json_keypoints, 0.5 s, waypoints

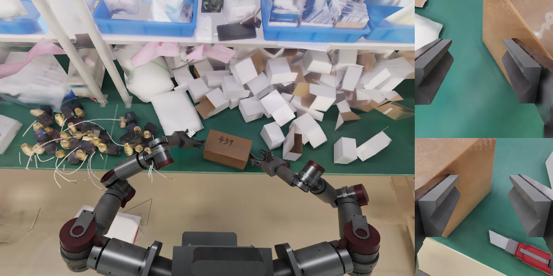R 462 -204 132, 64 30 -71, 42 -91 0, 43. L 541 85 130, 43 -44 -79, -71 -70 0, 43. Camera 13 55 1274, 42 -1 -91, 2 -100 2
{"right": {"points": [386.0, -239.3, 218.0, 449.2, -175.2, 132.5, 475.6, -232.6, 132.3]}, "left": {"points": [489.7, 137.9, 224.5, 518.9, 63.0, 130.0, 563.8, 107.1, 129.9]}}

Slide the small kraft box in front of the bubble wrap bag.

{"right": {"points": [390.7, -235.7, 206.5, 456.6, -179.3, 120.5, 476.0, -220.4, 120.4]}, "left": {"points": [490.4, 134.1, 214.7, 525.1, 65.1, 120.1, 557.7, 97.0, 119.8]}}
